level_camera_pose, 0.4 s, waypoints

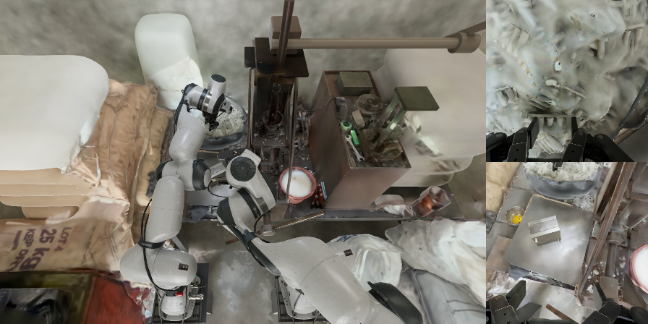R -22 892 488, -7 91 41, 98 -1 19, 89. L -191 1108 958, -23 97 2, 54 14 -83, 46. Camera 1266, 0 84 54, 100 0 0
R494723372493591541598499519089 L452777489477597502554514417046

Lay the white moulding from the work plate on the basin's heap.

R494723373493591541598500518089 L452778488477597501553513416006
